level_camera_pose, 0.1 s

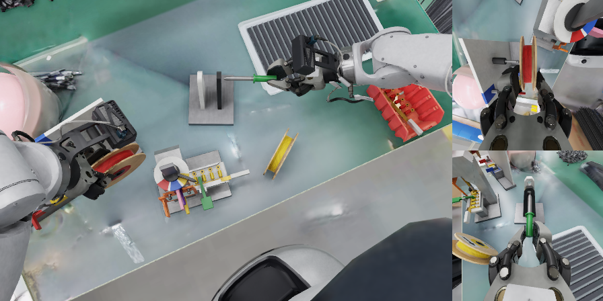R 97 761 360, -92 38 0, 0 0 100, 13. L -216 657 137, 19 95 25, 60 9 -80, 28. Camera 891, 0 97 25, 100 0 0
R524690340408538500500500600013 L446664284519595525560509420028

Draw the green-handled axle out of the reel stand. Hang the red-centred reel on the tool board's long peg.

R524690340408538500500500600000 L444671286515596522559509420000
